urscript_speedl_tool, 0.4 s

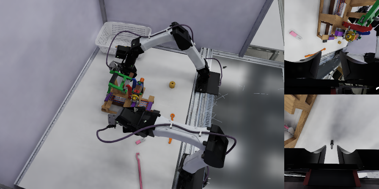R -85 1032 852, -32 94 -12, -34 1 94, 35. L -17 871 488, -18 71 68, -2 -70 72, 60. Camera 1074, -1 82 57, 100 1 0

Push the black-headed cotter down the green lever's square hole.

speedl(in_tool([-0.001, -0.001, 0.002, 0.00, 0.00, 0.00]), a=5) # right
rq_move(255) # right
speedl(in_tool([0.000, 0.000, 0.000, 0.00, 0.00, 0.00]), a=5) # left
rq_move(72) # left
